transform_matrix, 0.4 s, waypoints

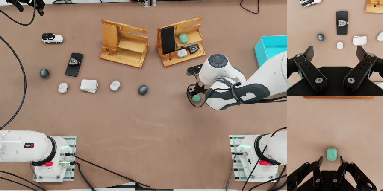R 289 -248 51, -3 -1 -100, 27 -96 0, 68. L 541 508 419, -4 6 -100, -23 -97 -5, 88. Camera -48 26 1045, 32 2 -95, -1 -100 -3
right matrix: 0.963 0.267 -0.027 0.289 0.267 -0.964 -0.009 -0.248 -0.028 0.002 -1.000 0.051; gripper: 0.068
left matrix: 0.972 -0.230 -0.037 0.541 -0.228 -0.972 0.057 0.508 -0.049 -0.046 -0.998 0.419; gripper: 0.088

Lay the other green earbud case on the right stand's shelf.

right matrix: 0.962 0.269 -0.034 0.292 0.269 -0.963 -0.015 -0.248 -0.037 0.005 -0.999 0.018
